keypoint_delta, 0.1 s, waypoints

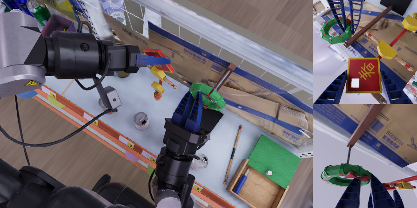R 95 536 190, 27 -44 86, -64 59 50, 18. L 2 479 257, 84 49 22, -54 71 45, 65. Camera 843, 0 96 29, 100 0 0

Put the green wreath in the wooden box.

R499497499477501506495485492 L500500500522470481478528518
